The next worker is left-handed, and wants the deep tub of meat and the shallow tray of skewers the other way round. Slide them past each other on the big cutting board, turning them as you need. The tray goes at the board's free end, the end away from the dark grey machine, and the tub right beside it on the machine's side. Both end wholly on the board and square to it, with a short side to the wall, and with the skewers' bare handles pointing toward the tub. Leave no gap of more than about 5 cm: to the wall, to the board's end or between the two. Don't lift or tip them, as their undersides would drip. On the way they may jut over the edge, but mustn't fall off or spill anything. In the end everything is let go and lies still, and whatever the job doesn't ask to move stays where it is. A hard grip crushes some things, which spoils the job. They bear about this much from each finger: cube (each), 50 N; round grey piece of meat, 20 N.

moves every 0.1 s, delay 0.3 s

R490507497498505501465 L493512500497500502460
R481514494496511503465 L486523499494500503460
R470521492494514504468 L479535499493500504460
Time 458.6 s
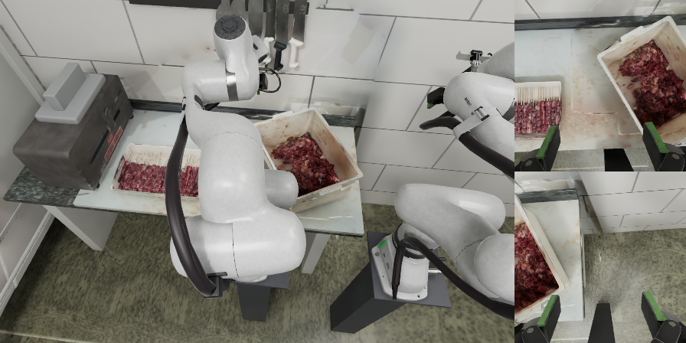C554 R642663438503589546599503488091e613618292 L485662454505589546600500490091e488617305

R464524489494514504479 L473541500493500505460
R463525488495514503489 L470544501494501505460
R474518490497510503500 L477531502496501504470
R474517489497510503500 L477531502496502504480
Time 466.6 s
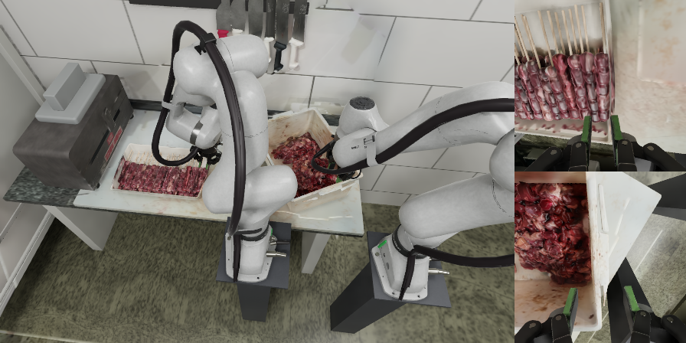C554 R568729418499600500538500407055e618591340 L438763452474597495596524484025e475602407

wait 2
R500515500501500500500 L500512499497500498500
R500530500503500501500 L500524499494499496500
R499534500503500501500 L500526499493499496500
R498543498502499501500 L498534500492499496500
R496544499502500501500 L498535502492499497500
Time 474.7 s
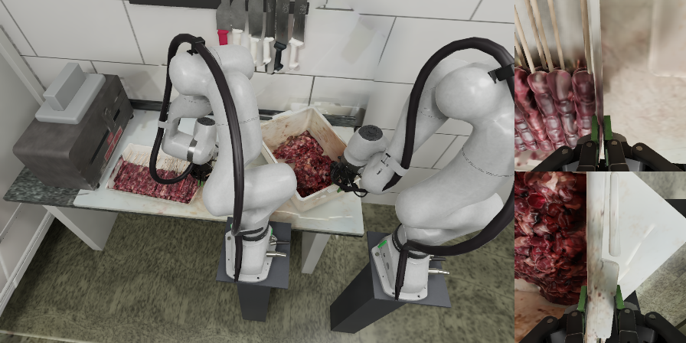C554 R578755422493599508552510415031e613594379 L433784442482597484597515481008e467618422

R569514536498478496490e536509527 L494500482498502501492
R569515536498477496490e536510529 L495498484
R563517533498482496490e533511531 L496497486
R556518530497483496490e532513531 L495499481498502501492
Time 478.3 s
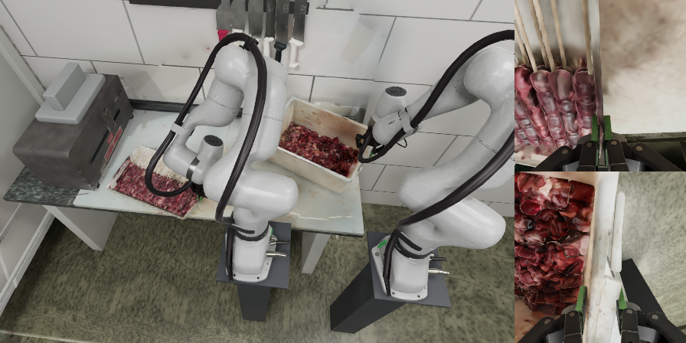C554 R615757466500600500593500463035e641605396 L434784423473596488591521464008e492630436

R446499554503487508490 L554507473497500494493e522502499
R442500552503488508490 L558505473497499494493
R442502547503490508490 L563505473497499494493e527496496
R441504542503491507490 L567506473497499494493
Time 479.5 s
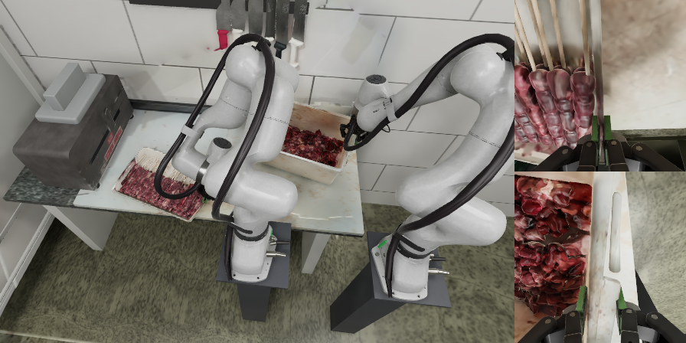C554 R600757481499600500597501475034e639613406 L440784421471595487591523464008e500630436

R452504523501497507490 L571503481498497492493
R455501521501497507490e496517517 L565505482499497492493e519491492
R450501523501497507490 L568504482499497492493
R447501524501497507490 L570503483499496492493e521487488
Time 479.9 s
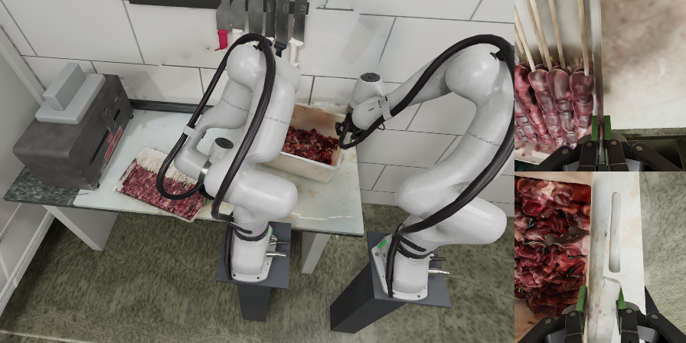C554 R596757484499600500597501477034e638614408 L442784420471595487591523464008e500630436

R450503521501497507490 L570501483499497492493
R455502519501498507490 L571503483499496492493e521487488
R460504516501498506490 L571502483499496492493
R464504514501499506490 L570500484499496492493e519482485
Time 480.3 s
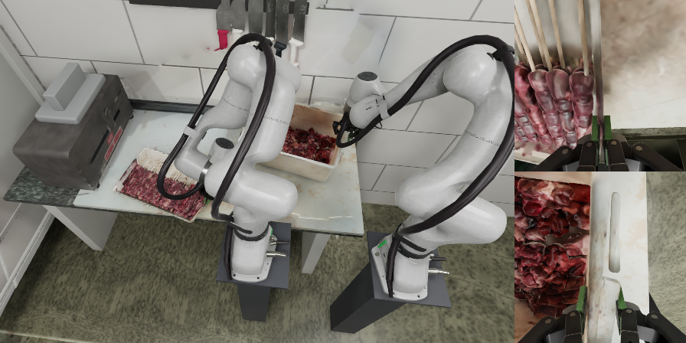C554 R592757487499600500598501479034e637615410 L442784420471595487591523464008e501629435

R466502513501499506490 L569501484499496492493
R462501515501499506490 L562503485499497492493
R459501516501499506490 L551504487499497493493
R457500517501499506490 L547506488499497493493e511496495
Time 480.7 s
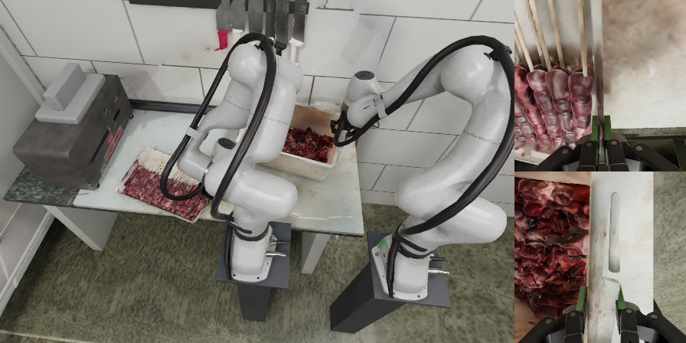C554 R591757487498600501598502479033e636616410 L448783419473595487591522465008e502629435

R455500518501499506490 L548505489499497493493e511495494
R455502517501499506490 L548502489499497493493
R455504517501499506490 L550501489499497493493e511488489
R456502517501499506490 L551499490499497493493e511486488
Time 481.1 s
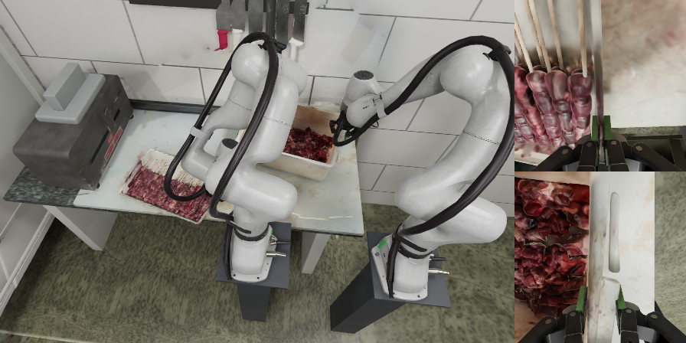C554 R590757488498600500598502479033e636616411 L449783419473595487591521465008e504628434

R459502516501499506490 L548499490499498494493
R461501515501499506490 L542501490499498495493
R463501514501499506490 L538500491499498495493
R465500513501499506490 L536499492500498495493e504489491
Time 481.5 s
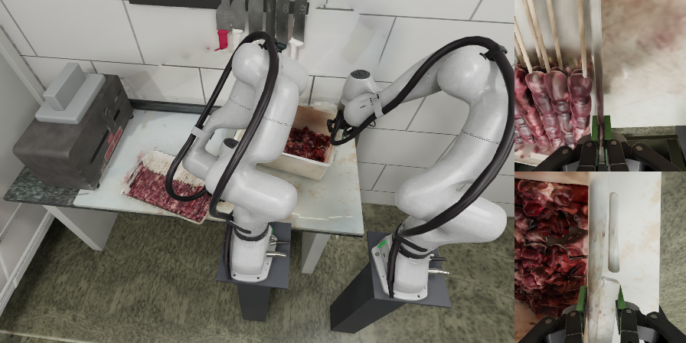C554 R587757489498600501598502479033e635617412 L453783418474596486592520466008e505627433

R500500500500500500490 L500500500500500500493
hold
hold
hold
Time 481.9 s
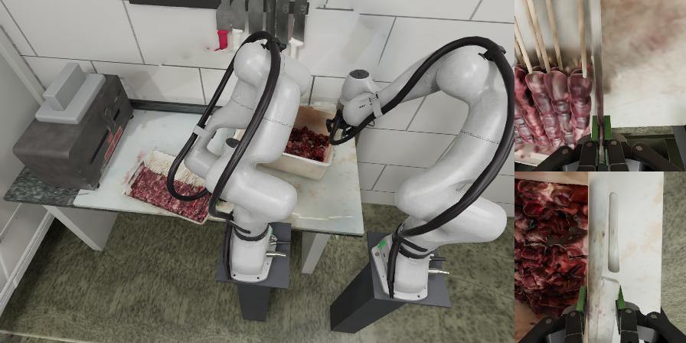C554 R587757489498600501598502479033e635617412 L453783418474595486592520466008e506627433

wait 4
R492501504500504503490 L507500499500501497493
R483503507501508506490 L514501497500503494493
R474505512501506506490 L522501496500501495493
R465505516501502506490 L530499495500499495493
R455505520501500506490 L537498495500497496493
R446505524501498506490 L544499494500496496493
R440506527501498506490 L547500494500495496493
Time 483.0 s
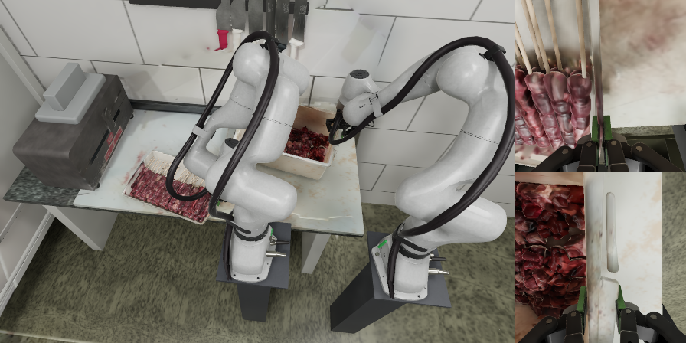C554 R587757489498600501597502476032e634617412 L453783418475596486592519466008e505627433

R436505528501498506490 L549501494500495496493
R434506528501498507490e481528525 L551499495500495495493
R435505528501498507490 L550500495500495495493e510484486
R434506527501498507490 L554501495500494495493
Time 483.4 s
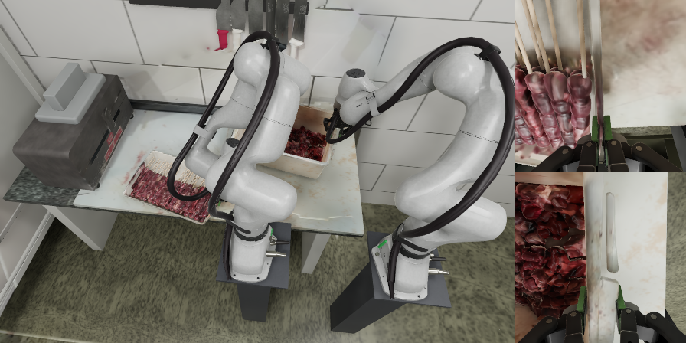C554 R584757491499600501597501477033e633618414 L454783418474596485592520466008e506626432

R430505528501498508490e479530525 L555499496500494495493
R431505528501498508490 L550501495500495495493
R430505526501499508490 L552502495501494495493e510487488
R435508523500499508490 L556503495501494495493
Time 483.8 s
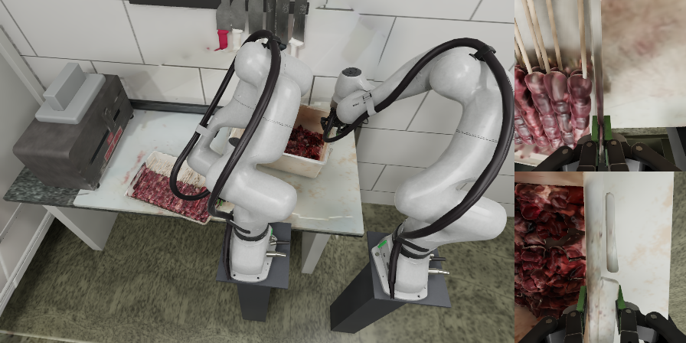C554 R580757493500600500598500479033e631620415 L457783418474595485593520468008e507625432

R433510524500499507490e478533524 L560504495501493495493e513488488
R434509524500500507490 L560504495501493495493
R432511522500500508490 L561503495501494494493
R435510519500500508490e479531521 L564504495501493494493e513487487
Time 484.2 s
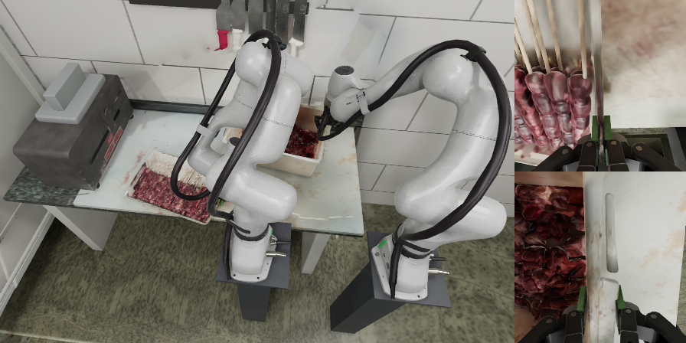C554 R574757496500600501598500481033e628622417 L458784418474595484593520470008e507625431

R431511521500500508490 L569502495501492494493
R428511520500500508490 L574500495501491494493e514480480
R434510518500500508490e478532520 L573499495501492494493
R434509518500501508490 L573497496501492494493e512477478
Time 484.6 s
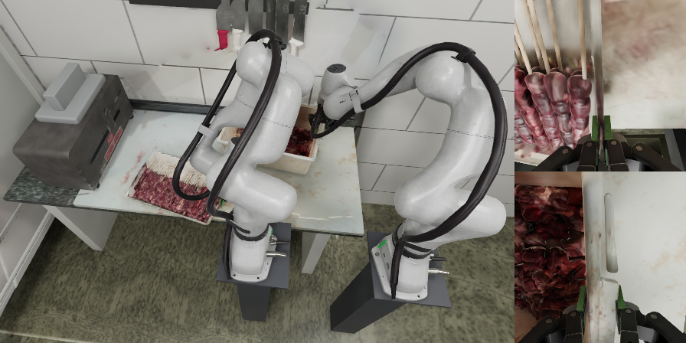C554 R567757498500600501598500482033e624625419 L458784418474595484593521470008e508624431

R441507515500501508490 L573497496501492494493
R450506512499501508490e487523514 L572496496502492493493e511477478
R451505512499501508490 L572496496502493493493
R446505513499501508490 L574495495502493493493e511477477
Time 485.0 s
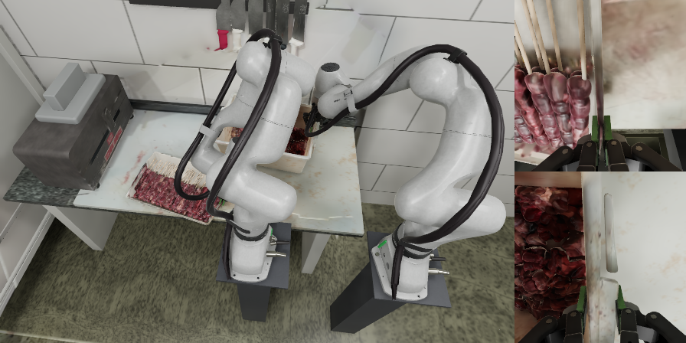C554 R563757500500600502598500483033e622626421 L459784418473595484593521470008e508623430

R451506511499501508490 L573496495502494493493
R448504512499501508490 L572498494502494493493e513482481
R451503510499501508490e486521512 L571498494502494493493
R444505512499501508490 L567494494501496494493
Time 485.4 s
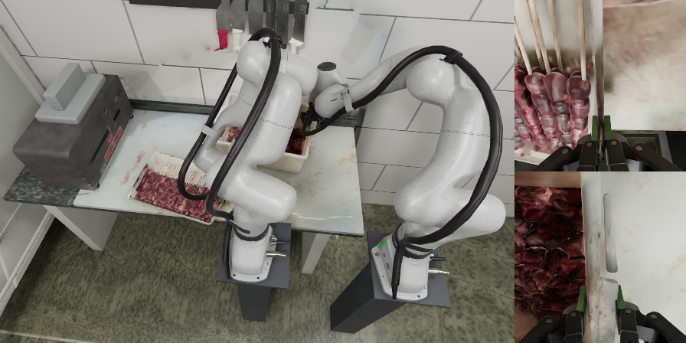C554 R559757501500600502599500483033e620628422 L462783419474595483594521473008e509622429

R500500500500500500490 L500500500500500500493
hold
R502499499 L501500500
R502499499 L502500500
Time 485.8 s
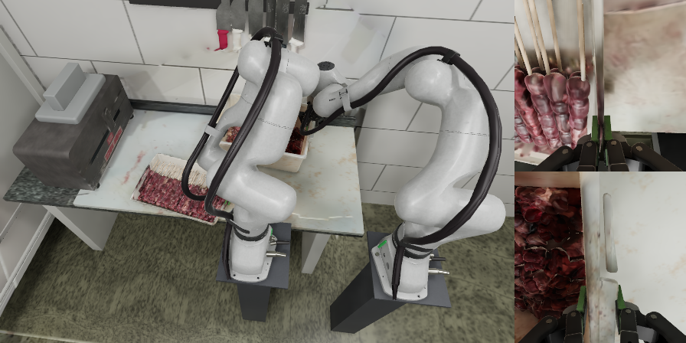C554 R558757502500600501599500483033e620628422 L465783419474595483594521473008e509621428

R502499499
R493500500500502504490 L510499499501500497493
R484502501500504508490 L517500498501502494493
R474504502500504508490 L525501496501501494493
R464504503500504508490 L534499495501499494493
R454504504499504507490 L541497495501498495493
R444504505499504507490 L549495494501497495493
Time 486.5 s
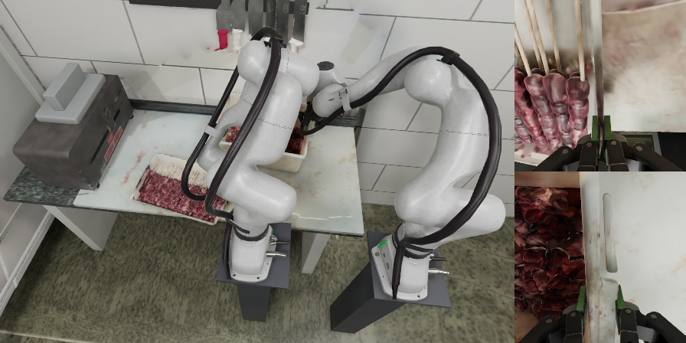C554 R558757502500600502598501483032e620628422 L465783419475595483594520473008e509621428

R437504506499504507490 L554495495501496495493
R432502506500503507490 L555495495501496496493
R500500500500500500490 L500500500500500500493
R500500500
